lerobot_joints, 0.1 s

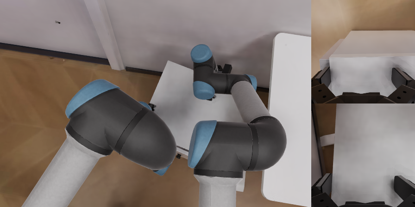R joints -175 -2 52 -128 -114 111, 724 -143 -275, -14 -41 -90, -97 23 5, 85. L joints -206 -14 106 -185 -91 -103, 523 139 -276, 5 -5 -100, 97 -23 6, 85. Camera 320 69 989, 23 4 -97, 16 -99 0
{"right_j1.pos": -174.7, "right_j2.pos": -2.2, "right_j3.pos": 52.1, "right_j4.pos": -128.3, "right_j5.pos": -113.5, "right_j6.pos": 110.6, "right_grip.pos": 100, "left_j1.pos": -206.2, "left_j2.pos": -14.5, "left_j3.pos": 105.8, "left_j4.pos": -185.0, "left_j5.pos": -91.1, "left_j6.pos": -102.7, "left_grip.pos": 100}

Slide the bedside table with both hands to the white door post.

{"right_j1.pos": -174.1, "right_j2.pos": -2.5, "right_j3.pos": 53.3, "right_j4.pos": -127.4, "right_j5.pos": -112.6, "right_j6.pos": 112.2, "right_grip.pos": 100, "left_j1.pos": -205.1, "left_j2.pos": -14.4, "left_j3.pos": 105.6, "left_j4.pos": -185.9, "left_j5.pos": -91.2, "left_j6.pos": -100.5, "left_grip.pos": 100}
